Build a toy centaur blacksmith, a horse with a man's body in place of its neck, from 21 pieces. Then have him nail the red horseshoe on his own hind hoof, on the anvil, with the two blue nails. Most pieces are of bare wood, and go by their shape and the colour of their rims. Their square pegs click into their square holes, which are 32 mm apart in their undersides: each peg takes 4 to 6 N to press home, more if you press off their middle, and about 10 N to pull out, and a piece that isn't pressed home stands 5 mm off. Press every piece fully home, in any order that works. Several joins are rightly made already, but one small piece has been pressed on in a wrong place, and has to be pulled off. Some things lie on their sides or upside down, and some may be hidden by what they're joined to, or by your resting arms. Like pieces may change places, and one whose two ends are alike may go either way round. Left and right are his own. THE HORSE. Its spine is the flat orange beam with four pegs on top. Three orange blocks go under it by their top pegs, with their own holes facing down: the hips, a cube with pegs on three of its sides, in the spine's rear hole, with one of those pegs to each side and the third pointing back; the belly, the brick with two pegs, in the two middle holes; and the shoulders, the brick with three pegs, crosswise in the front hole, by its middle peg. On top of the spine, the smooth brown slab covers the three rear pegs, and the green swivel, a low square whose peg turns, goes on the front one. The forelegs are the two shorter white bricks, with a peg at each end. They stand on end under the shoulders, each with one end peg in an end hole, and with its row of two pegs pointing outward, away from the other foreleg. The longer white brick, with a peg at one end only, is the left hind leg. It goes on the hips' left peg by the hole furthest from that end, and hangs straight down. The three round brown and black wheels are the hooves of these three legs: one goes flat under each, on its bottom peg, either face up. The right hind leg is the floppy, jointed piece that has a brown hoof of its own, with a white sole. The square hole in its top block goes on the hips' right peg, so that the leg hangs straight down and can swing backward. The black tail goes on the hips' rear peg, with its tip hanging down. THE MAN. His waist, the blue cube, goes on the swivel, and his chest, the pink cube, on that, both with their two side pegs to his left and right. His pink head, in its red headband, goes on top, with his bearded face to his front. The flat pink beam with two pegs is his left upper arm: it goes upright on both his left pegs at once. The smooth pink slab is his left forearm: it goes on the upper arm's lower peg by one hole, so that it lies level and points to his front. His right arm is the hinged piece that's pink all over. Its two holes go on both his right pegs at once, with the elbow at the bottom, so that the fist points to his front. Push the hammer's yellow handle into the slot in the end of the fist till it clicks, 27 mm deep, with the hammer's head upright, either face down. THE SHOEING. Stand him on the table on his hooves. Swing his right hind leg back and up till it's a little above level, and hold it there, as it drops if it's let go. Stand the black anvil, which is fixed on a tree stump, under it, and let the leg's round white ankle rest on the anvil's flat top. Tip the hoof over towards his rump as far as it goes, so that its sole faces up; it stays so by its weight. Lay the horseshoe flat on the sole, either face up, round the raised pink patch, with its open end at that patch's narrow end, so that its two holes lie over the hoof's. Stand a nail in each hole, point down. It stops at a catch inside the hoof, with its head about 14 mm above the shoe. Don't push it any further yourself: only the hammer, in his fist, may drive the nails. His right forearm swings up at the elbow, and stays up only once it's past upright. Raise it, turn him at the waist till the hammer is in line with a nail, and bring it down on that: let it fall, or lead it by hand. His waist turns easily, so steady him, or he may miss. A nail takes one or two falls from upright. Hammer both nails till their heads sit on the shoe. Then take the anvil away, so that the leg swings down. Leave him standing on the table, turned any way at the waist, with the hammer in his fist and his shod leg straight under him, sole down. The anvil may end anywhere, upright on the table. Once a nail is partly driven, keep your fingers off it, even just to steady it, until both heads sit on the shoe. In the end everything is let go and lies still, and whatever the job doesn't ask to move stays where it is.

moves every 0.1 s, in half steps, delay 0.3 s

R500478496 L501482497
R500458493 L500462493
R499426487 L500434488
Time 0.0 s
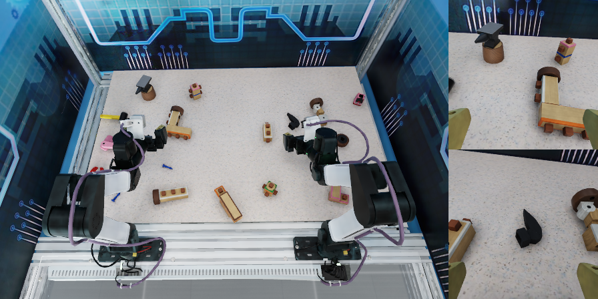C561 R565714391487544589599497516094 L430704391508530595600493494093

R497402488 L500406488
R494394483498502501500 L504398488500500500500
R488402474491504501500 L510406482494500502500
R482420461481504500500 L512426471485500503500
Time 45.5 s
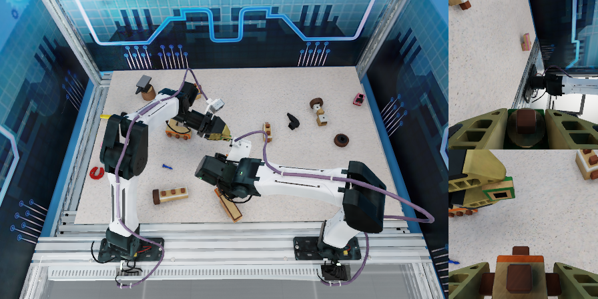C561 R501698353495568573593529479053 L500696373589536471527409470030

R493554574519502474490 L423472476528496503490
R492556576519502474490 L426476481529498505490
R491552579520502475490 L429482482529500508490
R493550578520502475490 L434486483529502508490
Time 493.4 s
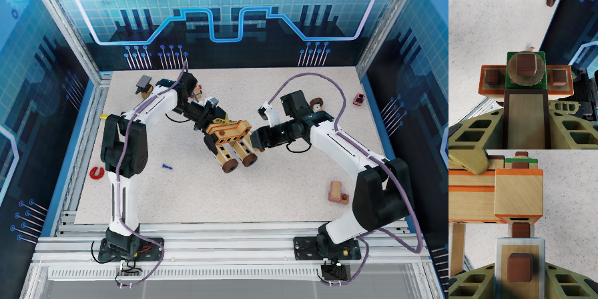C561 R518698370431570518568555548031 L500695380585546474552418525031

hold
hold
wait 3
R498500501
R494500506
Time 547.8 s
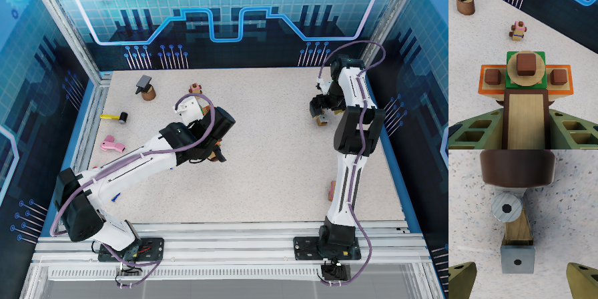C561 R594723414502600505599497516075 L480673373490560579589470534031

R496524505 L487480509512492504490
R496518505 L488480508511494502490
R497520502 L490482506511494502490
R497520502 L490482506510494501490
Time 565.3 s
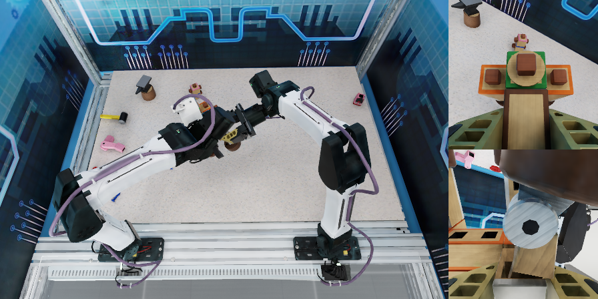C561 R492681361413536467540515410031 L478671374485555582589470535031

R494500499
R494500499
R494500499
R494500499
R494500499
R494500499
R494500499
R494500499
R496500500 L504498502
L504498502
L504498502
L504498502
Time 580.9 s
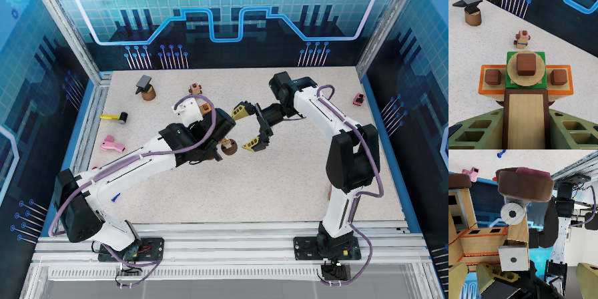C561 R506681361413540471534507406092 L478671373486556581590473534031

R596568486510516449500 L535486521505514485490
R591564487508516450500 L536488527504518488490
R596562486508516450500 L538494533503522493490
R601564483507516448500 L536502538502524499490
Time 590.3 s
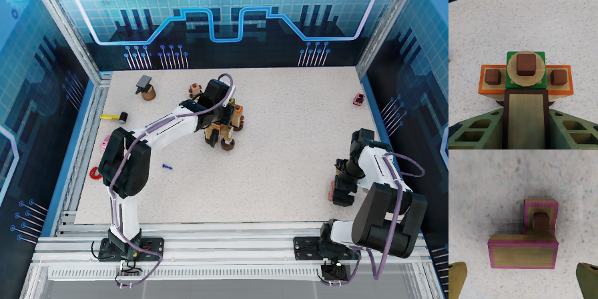C561 R590724335500600499472499404092 L498702405525572565591504460031

L500506500
L502506499
L500506500
L500506500
L500506500
L500506500
L500506500
L500506500
L500506500
L502506499
L501506497
L501508497
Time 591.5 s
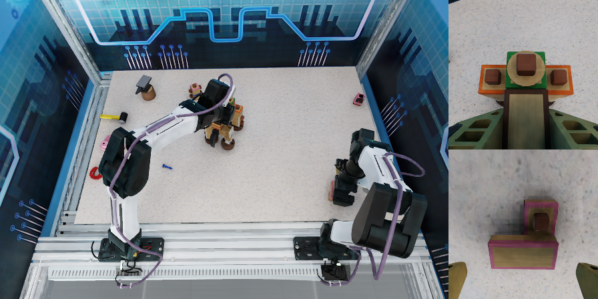C561 R590724335500600499472499404092 L498701405526571565591504460031

L501508497
L500508496
L500508496
L500508496498502501540
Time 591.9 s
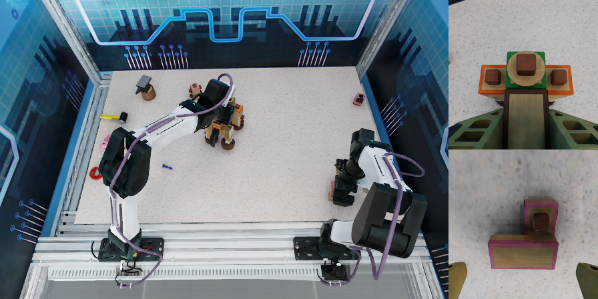C561 R590724335500600499472499404092 L498701405526571566591504460031

L500508496498502501540
L497510495497500502530
L491520487490500506506
L486524483488500508500
L485526481487500509500
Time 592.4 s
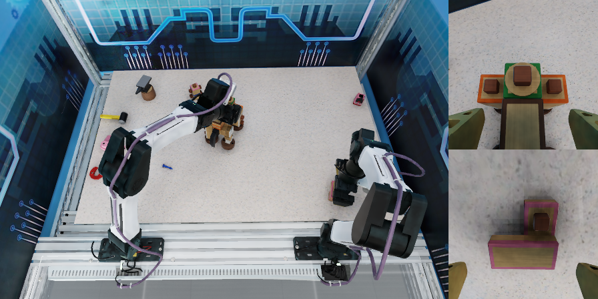C561 R590724335500600499472499404092 L500699407528568568591503459071

L485528481488500510500
L485528481488500510500
L485528481488500510500
L487528480488500510500
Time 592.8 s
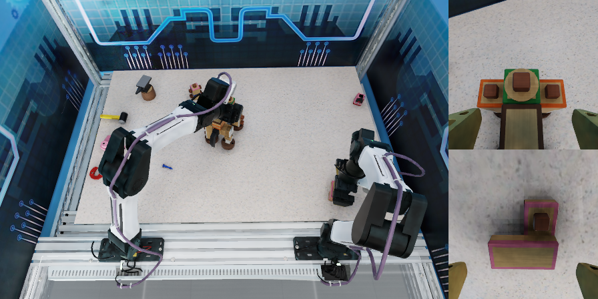C561 R590724335500600499472499404092 L500699407529566569591502459075

L478508462488500510500
L469488444488500510500
L449460435488506508500
L432426434492510505500
L422432467495520503500
L416466499496528505500
L423508516492534510500
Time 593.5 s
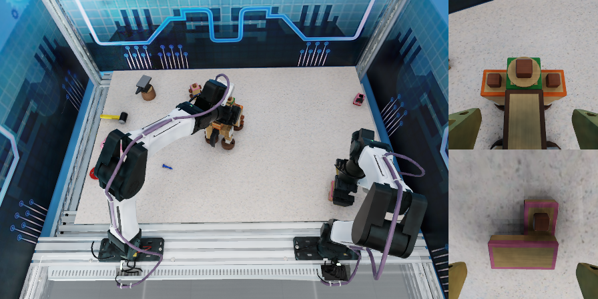C561 R590724335500600499472499404092 L498696404530567568591502459075

L436532519493538507500
L453534523496544505500
L462538529497546502500
L467550533498544501500
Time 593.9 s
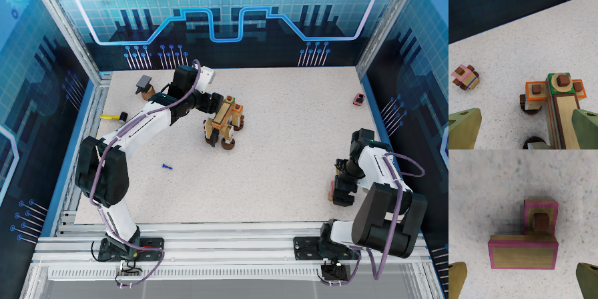C561 R590724335500600499472499404092 L483685410537561570588501452075

L472548534502542499500
L476544532505542497500
L494526516503534498500
L494532516502530496500
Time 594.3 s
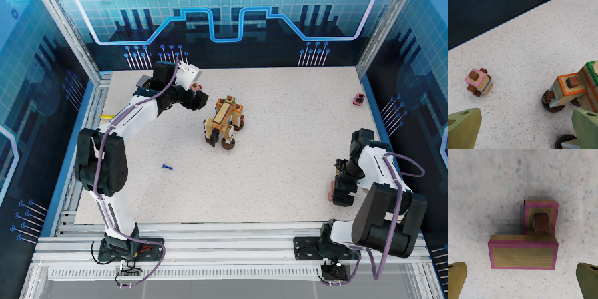C561 R590724335500600499472499404092 L473692417547561564580501440075

L494540516504530495500
L483556525503530493500
L484550515498524497500
L484550515498524497500
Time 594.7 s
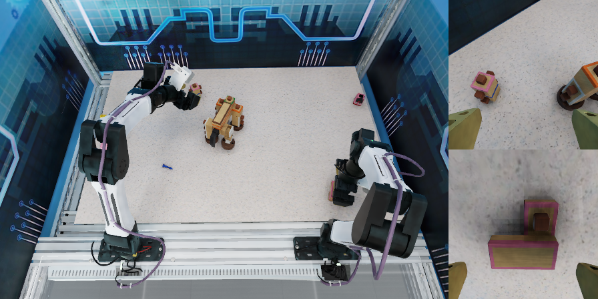C561 R590724335500600499472499404092 L468698423556557560572503430075

L489546516500528496500
L483556525503530493500
L486552511497522495500
L488556508495520496500
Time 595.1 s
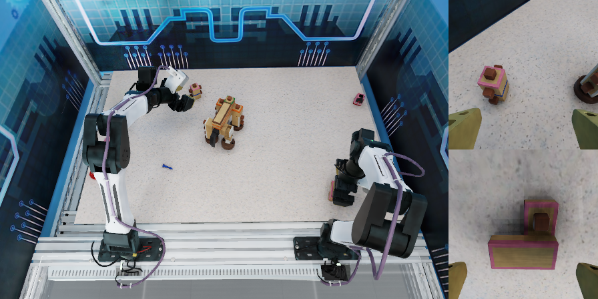C561 R590724335500600499472499404092 L463707429562554557565504424075

L497544509495522496500
L498540515497522495500
L492546510492518495500
L495544496488516496500
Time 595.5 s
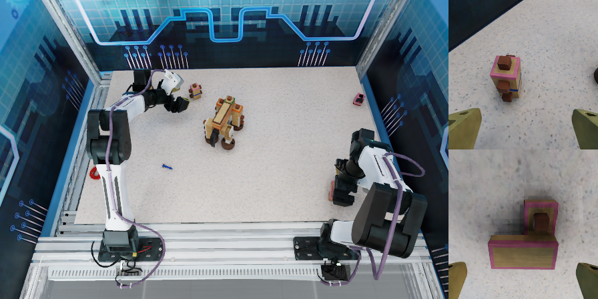C561 R590724335500600499472499404092 L459714434568550554560506420075

L503538493485512498500
L509534492482510497500
L511534488480508499500
L509538485477508498500
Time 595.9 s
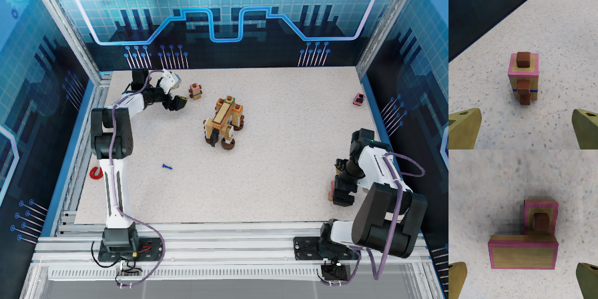C561 R590724335500600499472499404092 L456718440571546553555510417075

L510544482475508497500
L508544483475506497500
L508544483475506497500
L508540479475506497500
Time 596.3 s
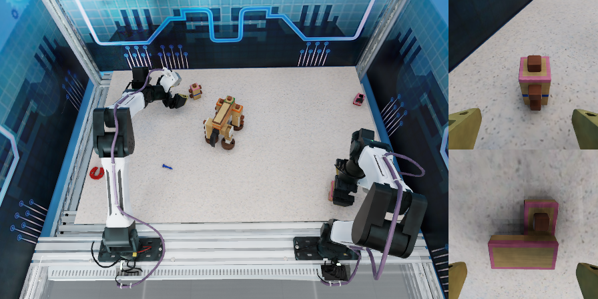C561 R590724335500600499472499404092 L456719443572545553554513417075

L507536474475506497500
L507532470475506497500
L508532469475506497500
L507532470475506497500
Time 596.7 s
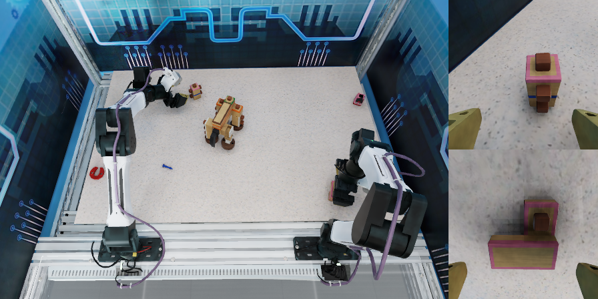C561 R590724335500600499472499404092 L456720445572545553554513417075

L507532470475506497500
L507532470475506497500
L507532470475506497500
L507532470475504497500
L505532471476504499500
L503530472476502499500
L504528473478502500500
L503526475478502500500
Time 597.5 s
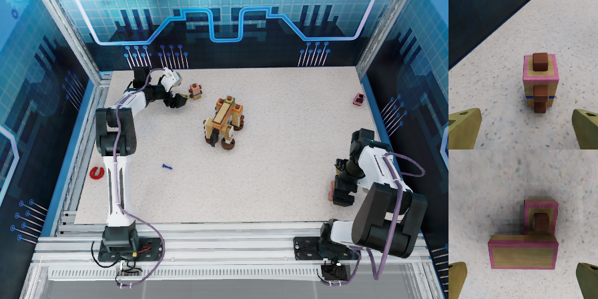C561 R590724335500600499472499404092 L457721445573545552553512416075

L503526475478502500500
L504526476478502500500
L504526476480502499500
L504526476480502499500
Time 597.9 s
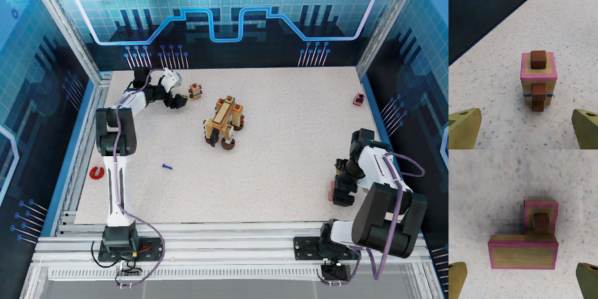C561 R590724335500600499472499404092 L457721444573545551552511415075

L503526475480502499500
L503528475480502499500
L503526475480502499500
L501528476479500501500
L501528476479500501500
L501528476479500501500
L501528476479500501500
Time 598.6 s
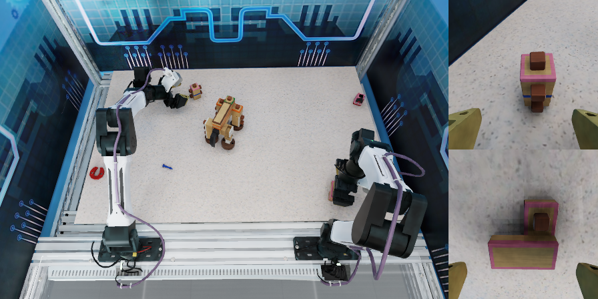C561 R590724335500600499472499404092 L457721444573545551552510415075

L501528476479500501500
L501528476479500501500
L502526477481500500500
L503522482484500501500
L500518486488500500500
L501514487490500499500
L502514489490500499500
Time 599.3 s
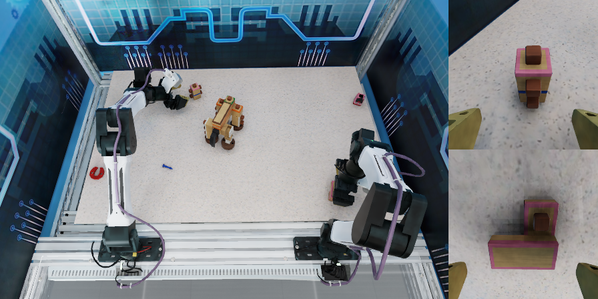C561 R590724335500600499472499404092 L457722443573547549552507415075

L502514489490500499500
R499512498 L511520495491502501500
R497526499 L522524500491502501500
R497538499 L530526507491504501500
R499542498 L535526506491504501500
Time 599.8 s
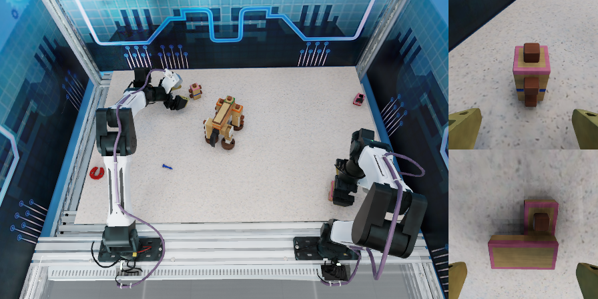C561 R590724335500600499472499404092 L457723443573548548552506415075

R499528503 L532520501491502501500
R500524504 L536520496491502501500
R500524504 L532520498489500502500
R498526501 L530520502491500501500
